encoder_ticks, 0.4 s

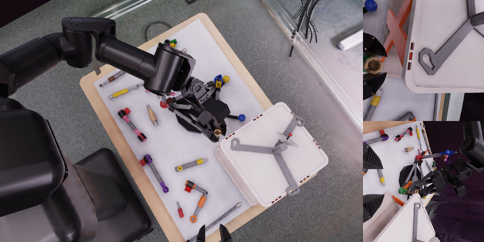R joints -62 -118 95 -128 -59 -16 40, 298 -304 272, 44 77 -46, 87 -50 0, 38. L joints -58 23 -66 -94 31 54 -34, 482 -83 119, 11 -64 -76, -98 -18 1, 25. Camera 270 -193 1102, 13 21 -97, 85 -53 0
1343,701,3127,589,1374,1866,2499,38,1388,2315,1293,984,2399,2664,1660,25

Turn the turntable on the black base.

1343,701,3127,589,1374,1866,2499,40,1417,2250,1384,1056,2376,2735,1728,24
